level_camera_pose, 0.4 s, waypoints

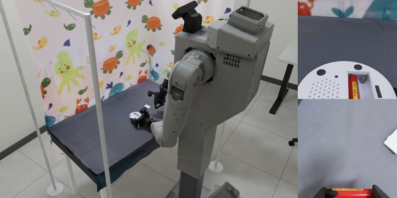R 54 1240 1722, -40 92 3, -5 -5 100, 43. L -94 1271 1627, -72 11 69, 69 -3 73, 89. Base. Camera 1309, 0 56 83, 100 0 0
R513810680460592503495495600043 L477818657428511569569497573089 B500500500

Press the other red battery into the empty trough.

R504802675471596498471493595037 L476819656428511569569497572083
